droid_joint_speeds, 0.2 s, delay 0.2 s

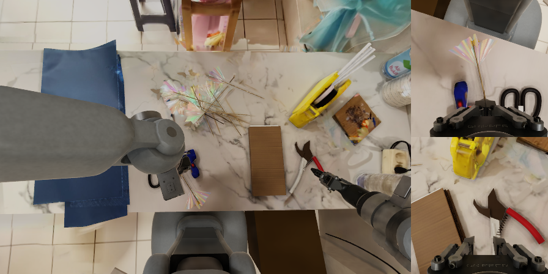R joints -142 23 72 131 116 -27 39, 281 -364 112, 40 9 -91, -35 -90 -25, 27. L joints 141 70 -69 -112 -20 3 42, 275 62 89, -20 -7 -98, -34 94 0, 2. Camera 295 2 720, 15 -3 -99, 0 -100 3

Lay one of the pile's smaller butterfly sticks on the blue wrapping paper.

[0.00, 0.00, 0.00, 0.00, 0.00, 0.00, 0.00, 0.72, 0.01, -0.01, 0.01, 0.00, 0.01, 0.00, 0.00, 1.00]
